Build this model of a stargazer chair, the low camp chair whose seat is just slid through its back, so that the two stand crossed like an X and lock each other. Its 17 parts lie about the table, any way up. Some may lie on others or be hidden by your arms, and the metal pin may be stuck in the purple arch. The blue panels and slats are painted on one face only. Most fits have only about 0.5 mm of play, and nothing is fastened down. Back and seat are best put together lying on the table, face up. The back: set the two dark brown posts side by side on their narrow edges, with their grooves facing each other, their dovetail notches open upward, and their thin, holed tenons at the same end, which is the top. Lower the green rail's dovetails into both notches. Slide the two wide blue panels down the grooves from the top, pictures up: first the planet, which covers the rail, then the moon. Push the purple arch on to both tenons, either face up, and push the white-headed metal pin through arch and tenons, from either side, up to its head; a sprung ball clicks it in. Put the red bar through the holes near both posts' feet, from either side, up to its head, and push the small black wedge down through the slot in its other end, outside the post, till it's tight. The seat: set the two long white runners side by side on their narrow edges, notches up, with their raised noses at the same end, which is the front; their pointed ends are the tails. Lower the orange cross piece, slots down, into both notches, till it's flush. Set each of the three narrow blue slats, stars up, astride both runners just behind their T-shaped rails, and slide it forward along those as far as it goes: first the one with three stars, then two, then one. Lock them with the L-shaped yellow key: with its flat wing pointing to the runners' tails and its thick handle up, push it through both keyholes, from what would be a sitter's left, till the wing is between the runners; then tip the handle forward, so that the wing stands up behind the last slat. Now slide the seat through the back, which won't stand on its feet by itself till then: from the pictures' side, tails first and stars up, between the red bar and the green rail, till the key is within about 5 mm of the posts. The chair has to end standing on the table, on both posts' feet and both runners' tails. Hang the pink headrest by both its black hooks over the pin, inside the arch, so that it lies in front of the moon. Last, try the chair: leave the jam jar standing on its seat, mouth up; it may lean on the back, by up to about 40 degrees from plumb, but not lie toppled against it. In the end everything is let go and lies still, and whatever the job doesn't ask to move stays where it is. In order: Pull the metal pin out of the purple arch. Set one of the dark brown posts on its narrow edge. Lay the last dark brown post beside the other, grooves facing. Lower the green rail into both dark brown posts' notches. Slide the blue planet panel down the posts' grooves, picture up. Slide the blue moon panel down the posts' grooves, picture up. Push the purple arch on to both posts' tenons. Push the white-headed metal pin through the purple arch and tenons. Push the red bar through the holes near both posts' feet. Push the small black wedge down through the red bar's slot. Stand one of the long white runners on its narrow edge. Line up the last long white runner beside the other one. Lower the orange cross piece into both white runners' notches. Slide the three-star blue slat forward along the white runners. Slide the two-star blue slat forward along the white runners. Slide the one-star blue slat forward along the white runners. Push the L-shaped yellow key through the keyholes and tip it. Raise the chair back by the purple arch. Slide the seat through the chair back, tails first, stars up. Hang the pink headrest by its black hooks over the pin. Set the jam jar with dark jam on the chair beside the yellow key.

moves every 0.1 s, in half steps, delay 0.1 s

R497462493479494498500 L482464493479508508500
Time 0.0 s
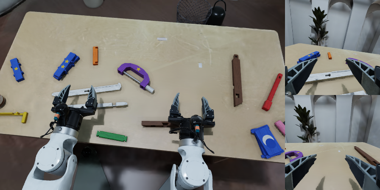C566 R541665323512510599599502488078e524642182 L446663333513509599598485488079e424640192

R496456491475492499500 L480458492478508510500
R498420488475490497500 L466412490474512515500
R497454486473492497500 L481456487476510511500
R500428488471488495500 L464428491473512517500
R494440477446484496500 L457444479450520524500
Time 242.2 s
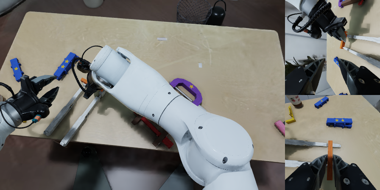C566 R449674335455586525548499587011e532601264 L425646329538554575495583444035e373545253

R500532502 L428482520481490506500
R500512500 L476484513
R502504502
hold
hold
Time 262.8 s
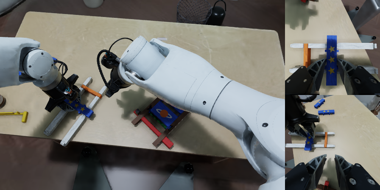C566 R473658331456587524551502586021e554579264 L438680319521597487448500414027e398558280

L502508498
L502508498
L500510500
L500512500
L502510500
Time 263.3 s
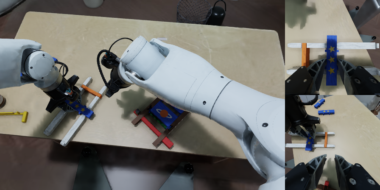C566 R473658331456587524551502586021e554579264 L438682319521597487449500414027e399560281

L502506498
L500502500
hold
hold
L500502500500500500514
L500500500500500500507
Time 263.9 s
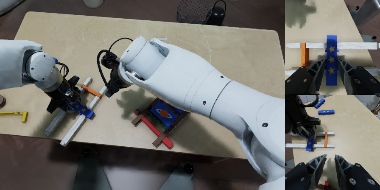C566 R473658331456587524551502586021e554579264 L438682319521597487449500414028e399560281

hold
hold
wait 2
L491500485
L482500471
L475502462
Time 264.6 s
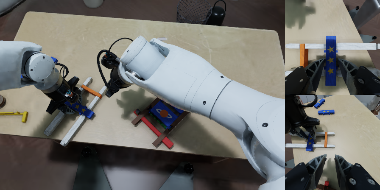C566 R473658331456587524551502586021e554579264 L437682316522597487448500414034e397559280

L475500462
L475500462
L477500462
L477500462
L477498462
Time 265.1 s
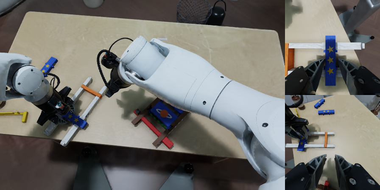C566 R473658331456587524551502586021e554579264 L432682307522597487448500414034e391556275

L477500464
L477500464
L477500466e465500474
L480500469e467502476
L487500476
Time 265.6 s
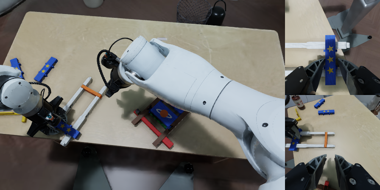C566 R473658331456587524551502586021e554579264 L426682298521597487448500414034e384555271

L488500480
L489500484
L491500485
L492500487
L491500485
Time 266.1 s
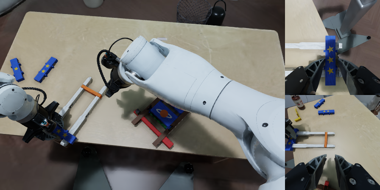C566 R473658331456587524551502586021e554579264 L424682295522597487448500414034e381555268

L492500487
L495500495
L498500502
hold
hold
